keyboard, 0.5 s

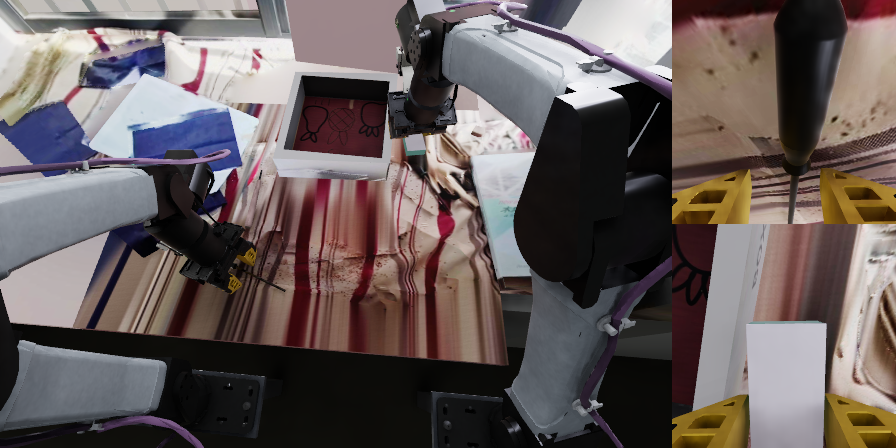R 118 489 405, 0 96 27, 100 -3 8, 33. L -189 558 163, 28 95 -14, 42 1 91, 31. Camera 571, -4 91 41, 100 4 0

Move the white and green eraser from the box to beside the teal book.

R> d36 f52 s12 k2 x33 L> x1
